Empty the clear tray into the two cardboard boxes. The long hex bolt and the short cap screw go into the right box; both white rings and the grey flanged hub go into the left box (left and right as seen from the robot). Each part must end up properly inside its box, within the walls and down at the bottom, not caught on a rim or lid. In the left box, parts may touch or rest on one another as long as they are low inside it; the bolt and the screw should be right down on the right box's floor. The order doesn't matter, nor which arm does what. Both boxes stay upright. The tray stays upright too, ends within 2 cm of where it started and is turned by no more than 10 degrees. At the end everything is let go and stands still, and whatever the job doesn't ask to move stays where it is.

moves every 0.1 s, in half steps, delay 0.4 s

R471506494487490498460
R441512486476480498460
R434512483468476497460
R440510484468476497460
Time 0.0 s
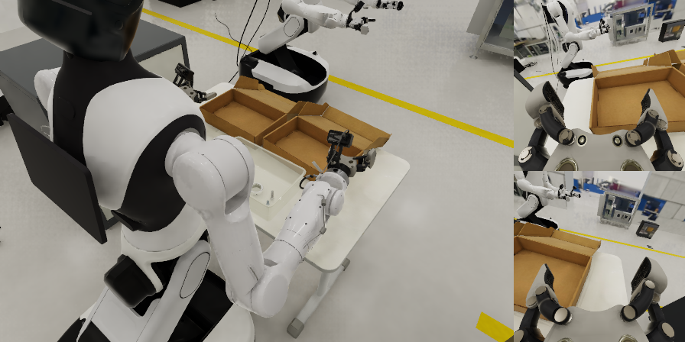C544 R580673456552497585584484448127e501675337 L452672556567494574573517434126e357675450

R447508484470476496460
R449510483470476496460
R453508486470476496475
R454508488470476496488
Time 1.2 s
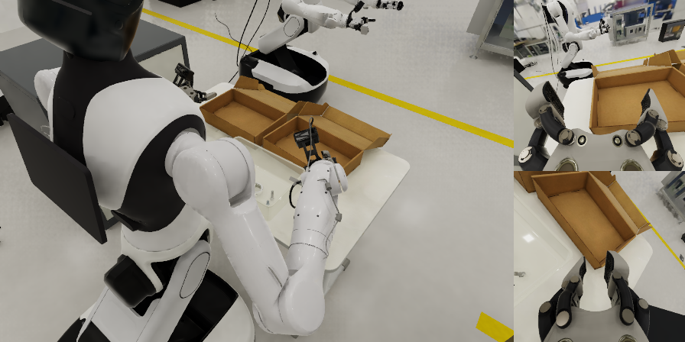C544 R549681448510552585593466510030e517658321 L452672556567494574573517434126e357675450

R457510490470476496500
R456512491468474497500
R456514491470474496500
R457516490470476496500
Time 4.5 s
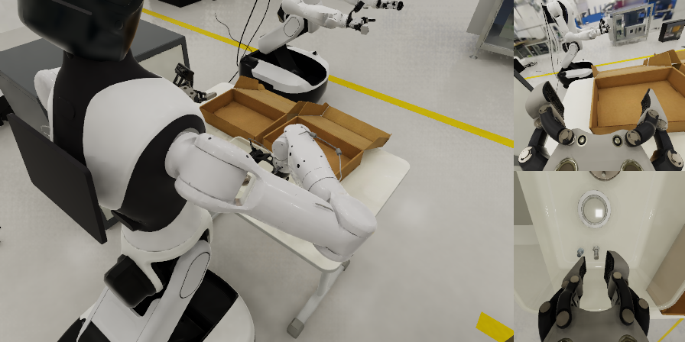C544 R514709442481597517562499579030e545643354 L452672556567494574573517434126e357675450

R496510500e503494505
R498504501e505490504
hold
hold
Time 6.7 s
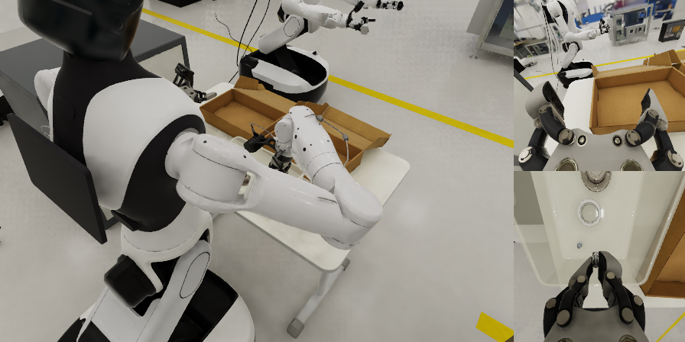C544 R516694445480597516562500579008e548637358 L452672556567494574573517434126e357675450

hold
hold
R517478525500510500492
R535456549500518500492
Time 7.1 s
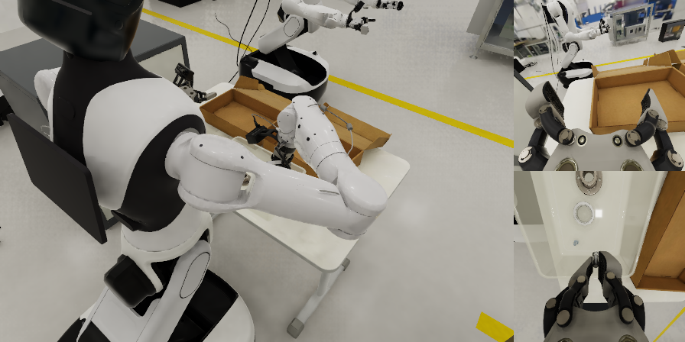C544 R517690447481597516562499579008e550632362 L452672556567494574573517434126e357675450

R544458564502526499492
R543474563502532499492e506468543
R528488540500522500492e507462528
R531496538500522500492
R533506548498532501492
R539510556500536500493
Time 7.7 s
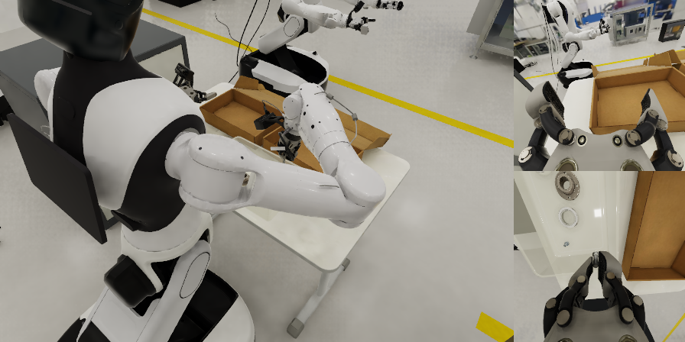C544 R524683458484597520575499566008e550630368 L452672556567494574573517434126e357675450

R537514552500536500492e496484541
R536520551500536500492e495482540
R535524549499534498492
R533532545499536498492
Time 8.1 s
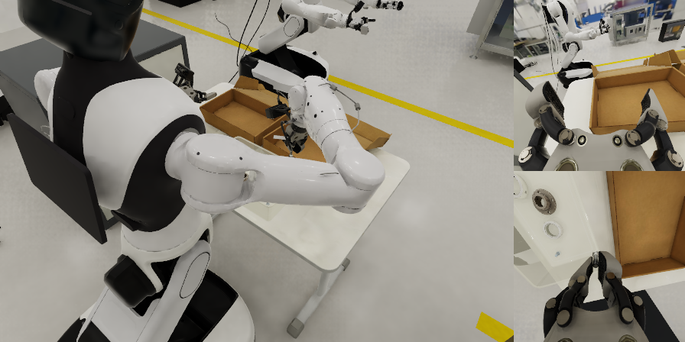C544 R531683467488597522587499549008e550626374 L452672556567494574573517434126e357675450

R532534546500536500492
R531544545498536501492
R531550545498536501492e480508549
R527558538498532501493e478510545
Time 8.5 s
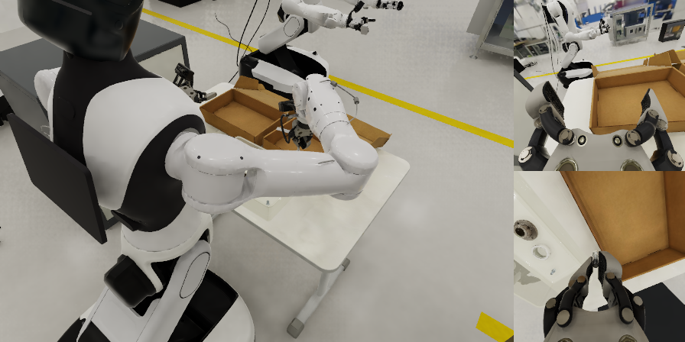C544 R539688477495597525597499524008e548626383 L452672556567494574573517434126e357675450

R524554530499528498492
R516546523500522500492
R509542516498512501492
R508538509498506501493
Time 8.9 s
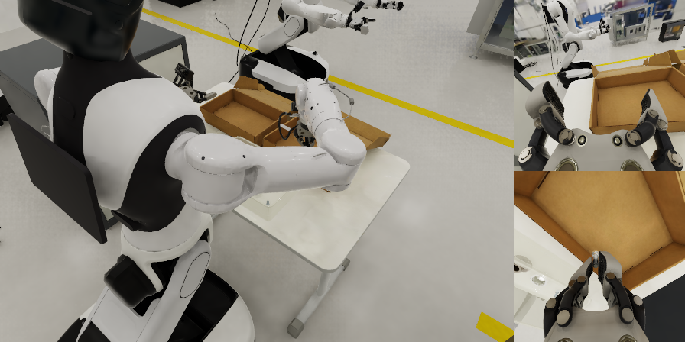C544 R545696485500597526600499502008e545628390 L452672556567494574573517434126e357675450

R504532507
R503526505498502501493
R500518504
R498516501
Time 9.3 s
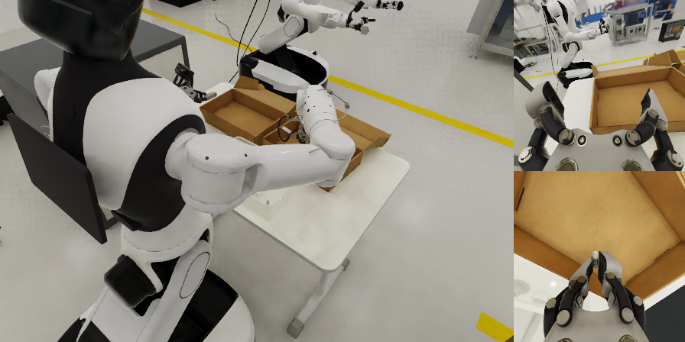C544 R548704490504597525599499488008e541631396 L452672556567494574573517434126e357675450

R498518501
R498518501
R498518501
R497516499
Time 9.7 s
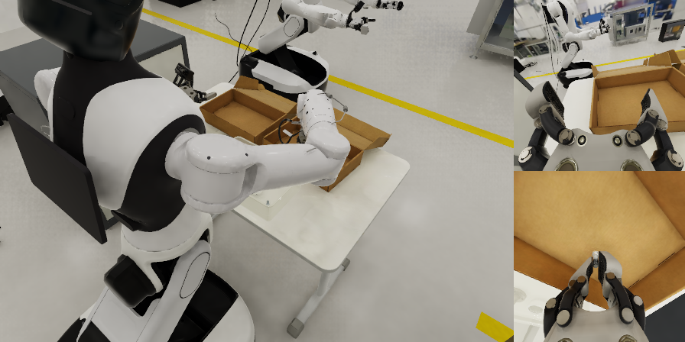C544 R549709491504597525599499487008e539633398 L452672556567494574573517434126e357675450

R497512499
R497506499
hold
hold
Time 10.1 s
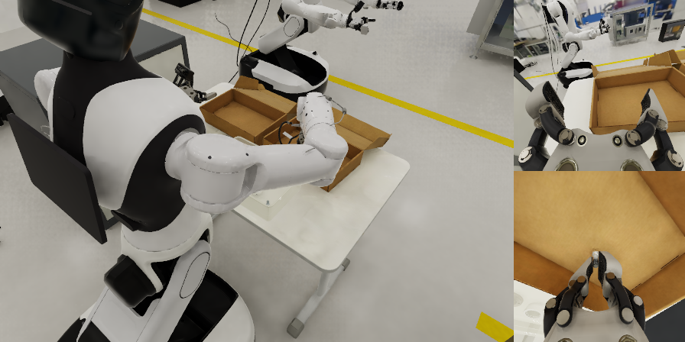C544 R549712491504597525599499487008e539634399 L452672556567494574573517434126e357675450

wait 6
R500500500500500500523
R500498500500500500523
R498470497500500500518
R495444491
R485418474502488499500
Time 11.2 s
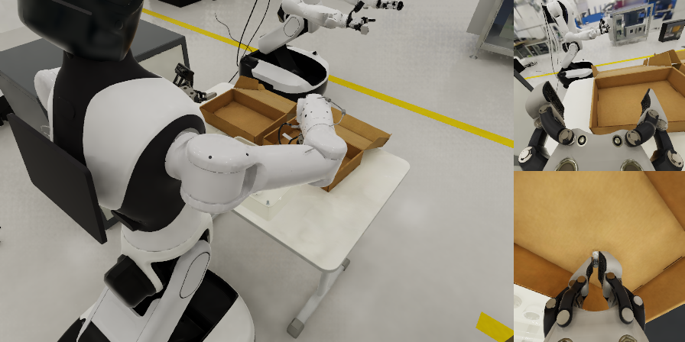C544 R549712491504597525599500487011e539634399 L452672556567494574573517434126e357675450

R470412453499474498500
R465432444499468498500
R464454447500470500500
R471470450499476498500
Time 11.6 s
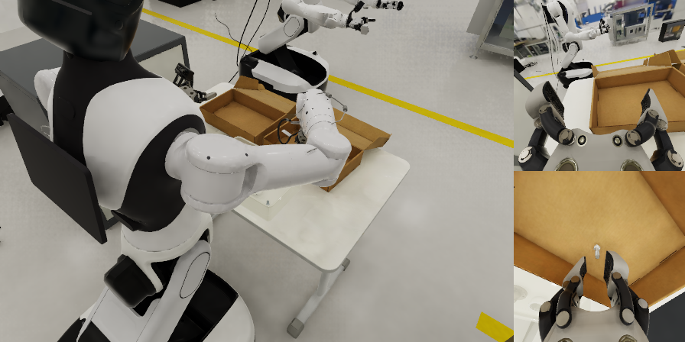C544 R547704488503597524600499490029e542631395 L452672556567494574573517434126e357675450

R469476451499474498500
R465482444497468499500
R473488453497476499500
R474490455499476498500e512476465
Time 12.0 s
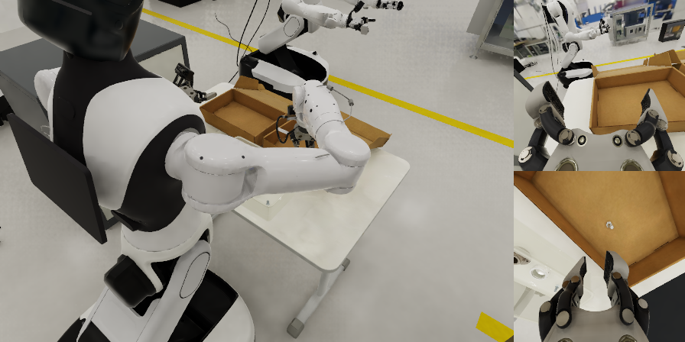C544 R541694478499597523600499509029e547627385 L452672556567494574573517434126e357675450

R466492446499470498500e512472461
R476496454497478499500
R474500455497478499500
R469502446497470499500
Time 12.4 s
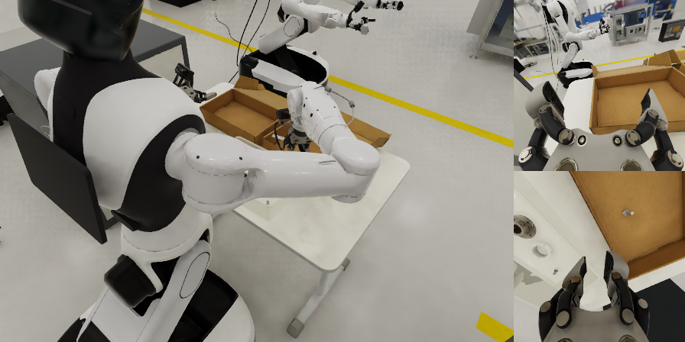C544 R534691469495598521596498528029e550624377 L452672556567494574573517434126e357675450

R474502455497476499500
R472506456499478498500
R466510446499472498500
R469510451497476499500e503486473
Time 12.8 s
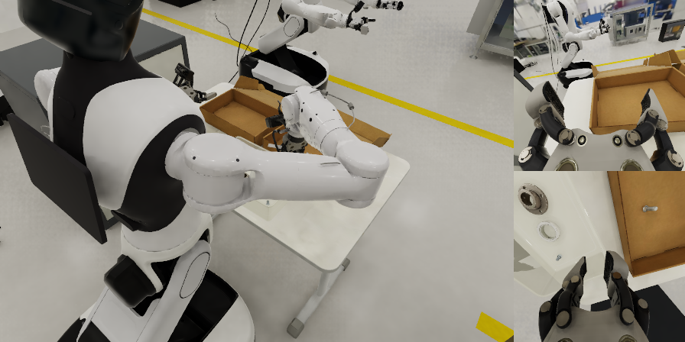C544 R527690457491598518587499549029e552621370 L452672556567494574573517434126e357675450

R470516453497480499500e502488476
R471518450499478498500
R468522449497478499500
R478516466498486501500
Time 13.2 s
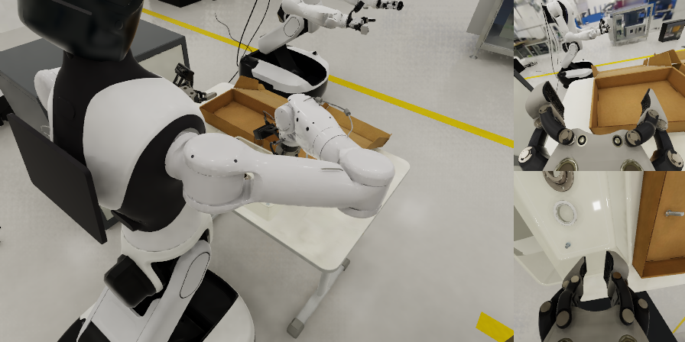C544 R521692448489598515577499563029e552620364 L452672556567494574573517434126e357675450

R484518477498490501500
R489522481500494500500
R488524484498494501500
R492518486
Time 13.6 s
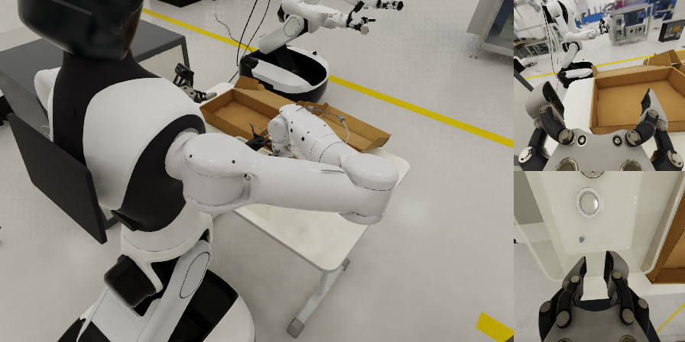C544 R515696440488598513567499574029e553620360 L452672556567494574573517434126e357675450

R494514490500496500500
R492512491
R494512490499496498500
R495512491
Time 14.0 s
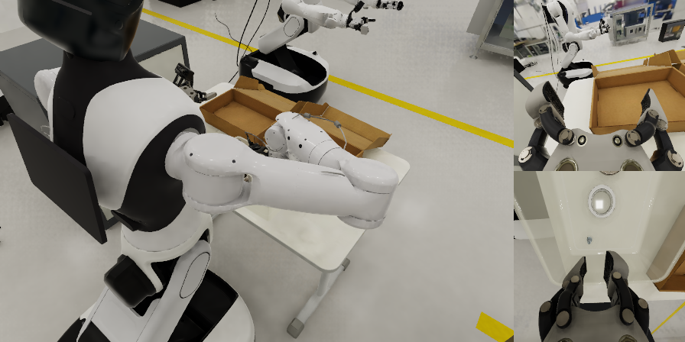C544 R513699437487599512564499576029e552621358 L452672556567494574573517434126e357675450

R493512492498498501500
R494508494
R498504497
hold
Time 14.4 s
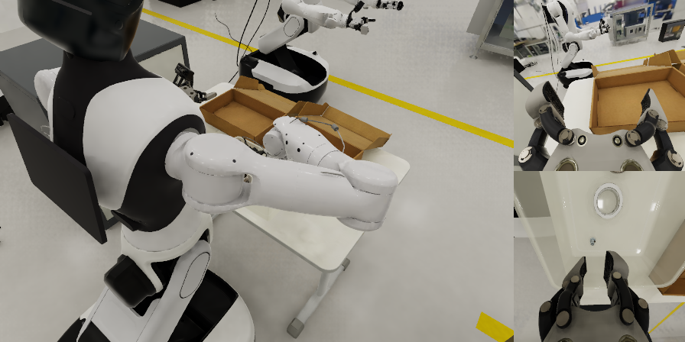C544 R512702435488599511562499578029e552622358 L452672556567494574573517434126e357675450

hold
hold
R498522501
R497538502
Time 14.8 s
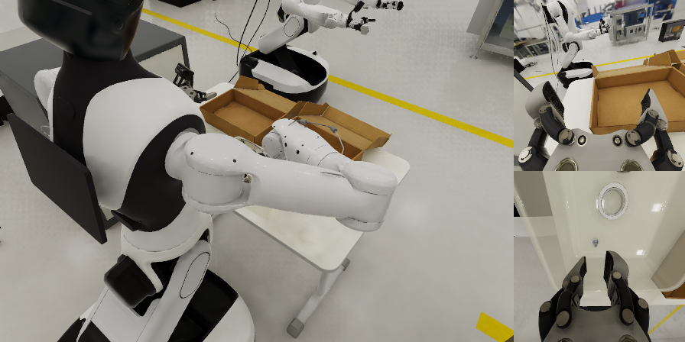C544 R511703434487599511562499579029e552622358 L452672556567494574573517434126e357675450

R493542500
R496534500
R497528502
R497522502
R497516502
R498514501
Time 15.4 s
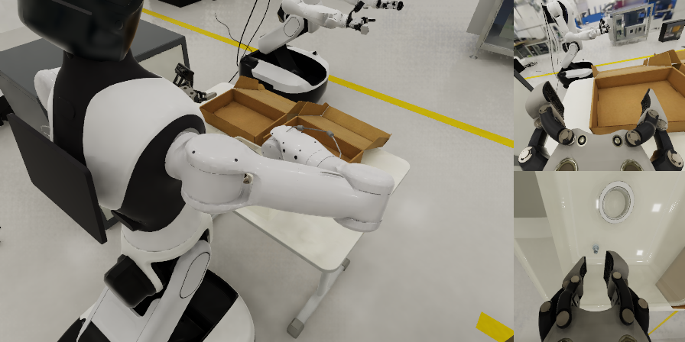C544 R510710435487599511562499579029e552625359 L452672556567494574573517434126e357675450

R499516503
R498516501
R498514501
R498508501
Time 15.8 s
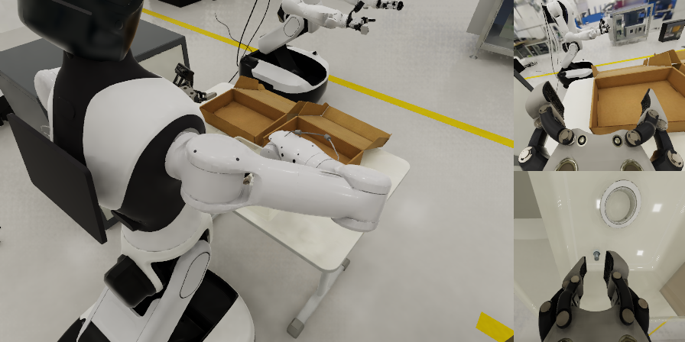C544 R510714435487599511562499579029e551627361 L452672556567494574573517434126e357675450

hold
hold
hold
R501500502500500500471
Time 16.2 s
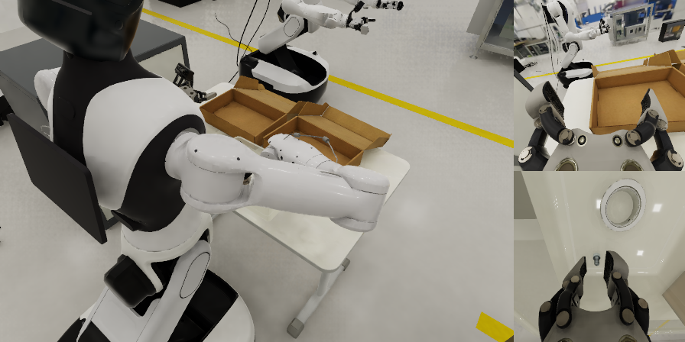C544 R509717435487599511562500579029e551628362 L452672556567494574573517434126e357675450

R501500502500500500471
R500500500500500500482
R498500501500500500493
R498500501500500500493
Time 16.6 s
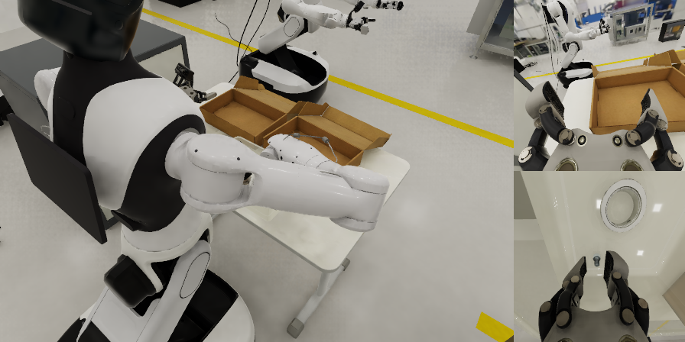C544 R509717435487599511562500579018e551628362 L452672556567494574573517434126e357675450

R500500500500500500493
R501474502
R503450501
R508426514
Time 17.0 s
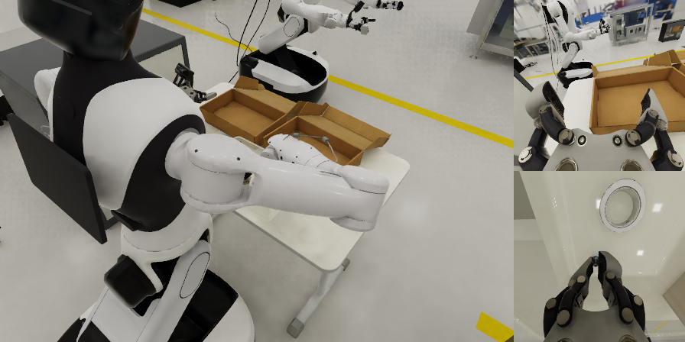C544 R509717435487599511562499579008e551628362 L452672556567494574573517434126e357675450

R513416518
R519412528
R524414533
R516448523
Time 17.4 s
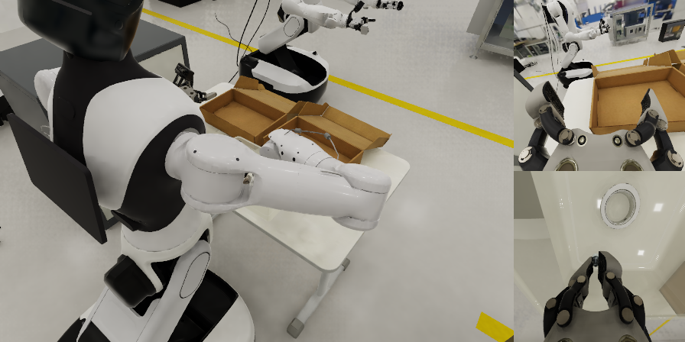C544 R510709435487599509562501578008e552625361 L452672556567494574573517434126e357675450

R507480512
hold
hold
R529478522500508500493
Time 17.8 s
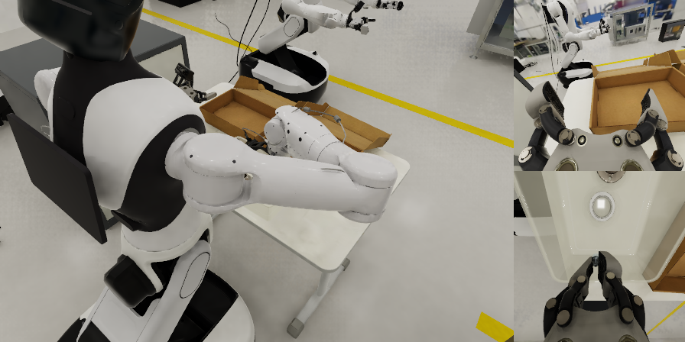C544 R513695440487599510562500578008e553620362 L452672556567494574573517434126e357675450

R556456544500516500493
R567460556503526498493
R561478553503528498493
R552488542500526500493
R553494543500528500493
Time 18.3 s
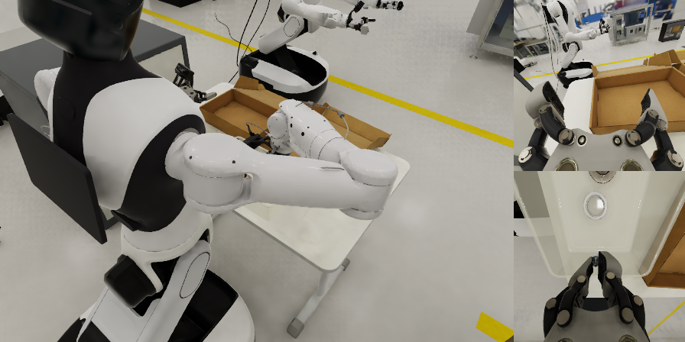C544 R516692443487599510565501576008e553618363 L452672556567494574573517434126e357675450

R558500547500530500493
R544502537500524500493e499486526
R543506535500526500493e497486527
R551512540499530498493
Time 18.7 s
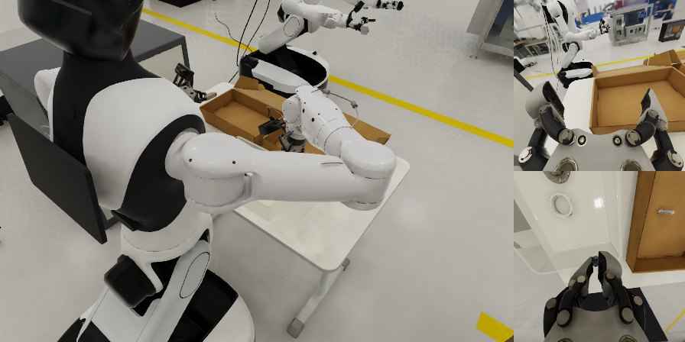C544 R529687453490599514580500561008e553616368 L452672556567494574573517434126e357675450

R541510531500524500493
R539516531500524500493
R546524536500530500493
R536520530500524500493
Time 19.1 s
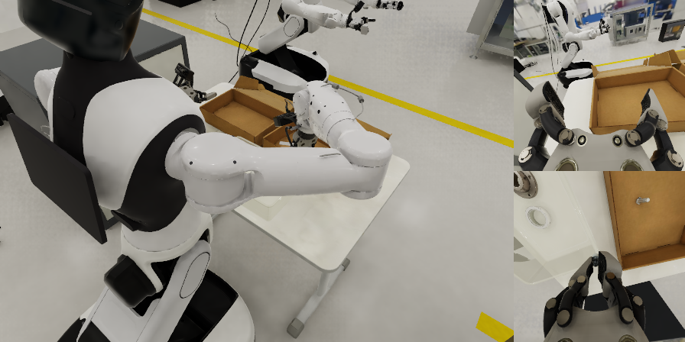C544 R538688460493599515589499546008e552615373 L452672556567494574573517434126e357675450

R535526528500524500493
R542536536500528500493
R538534529500524500493
R533540525500522500493
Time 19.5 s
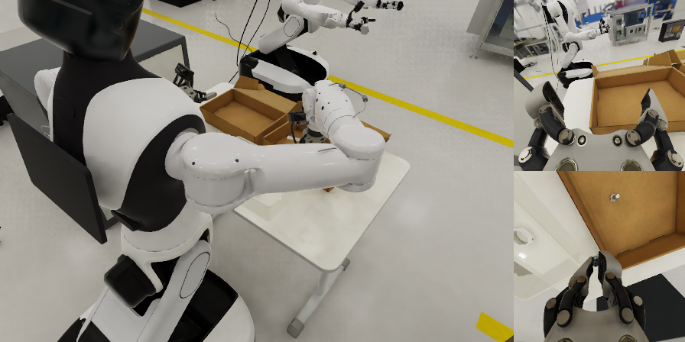C544 R547692467496599516596499529008e551617379 L452672556567494574573517434126e357675450

R533552525500524500493
R531554521500524500493
R519534512500514500493
R511530507500508500493
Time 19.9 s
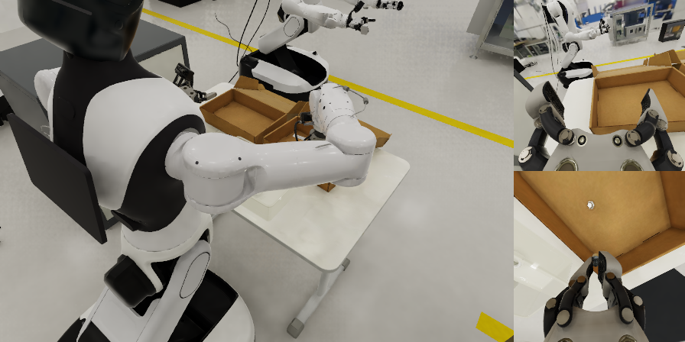C544 R554698473499599517599499512008e549620385 L452672556567494574573517434126e357675450

R508534507
R506536503498504501493
R506528503
R505520504
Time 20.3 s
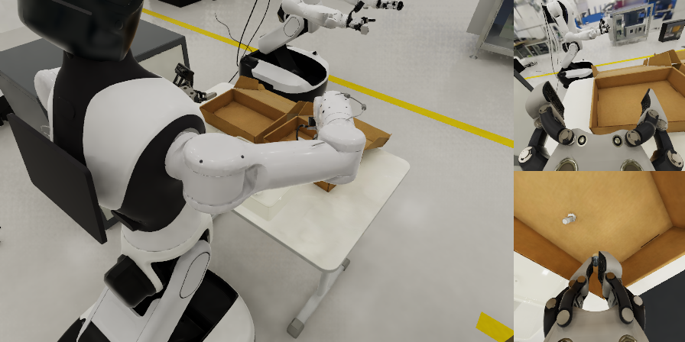C544 R560706478502598517600499498008e545624391 L452672556567494574573517434126e357675450

R503516501
R500516500
R500518500
R500518500
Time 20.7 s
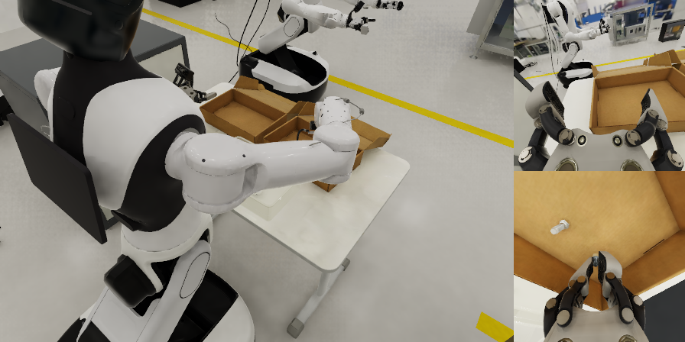C544 R561712478501599517600499497008e544627394 L452672556567494574573517434126e357675450

R502516499
R501512497
R499506498
hold
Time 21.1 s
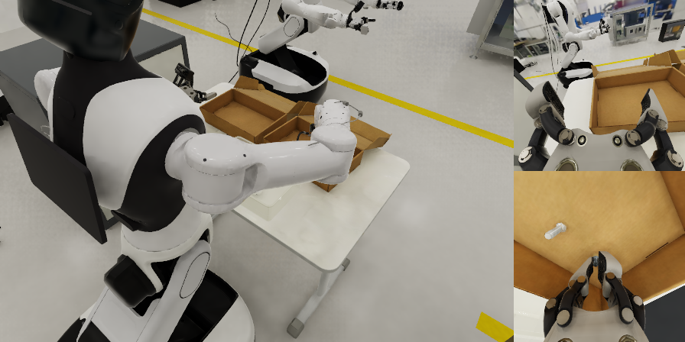C544 R561715479501599517600499497008e543628395 L452672556567494574573517434126e357675450

hold
hold
R500502500500502500527 L511504471497504506460
R500500500500502500527 L520506442492508514460
